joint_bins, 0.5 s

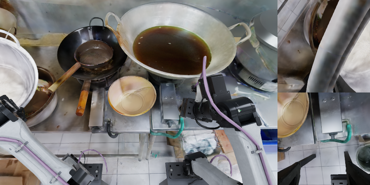R joints 14 54 78 -85 -2 25, 176 -210 300, 46 15 -87, -12 -96 -23, 56. L joints 52 57 84 -76 3 -84, 147 430 344, 45 48 -76, 55 51 65, 17. Camera -117 4 856, 56 -3 -83, -2 -100 3

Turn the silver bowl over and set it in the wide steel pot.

128 128 128 128 128 128 159 117 188 146 116 129 114 0
